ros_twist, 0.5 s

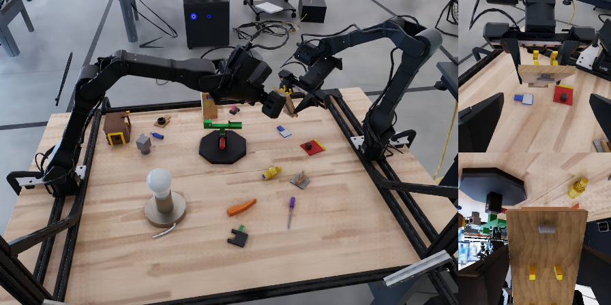R 121 -208 154, -43 75 -51, -86 -52 -4, 60. L 77 -135 221, 42 -76 -50, -87 -49 1, 79. Camera -659 95 726, 72 -11 -69, -15 -99 0

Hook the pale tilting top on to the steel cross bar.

right_twist: {linear: {x: -0.005, y: 0.002, z: 0.007}, angular: {x: -0.01, y: 0.06, z: -0.02}}
right_gripper: {position: 0.019}
left_twist: {linear: {x: 0.000, y: 0.000, z: 0.000}, angular: {x: 0.00, y: 0.00, z: 0.00}}
left_gripper: {position: 0.080}
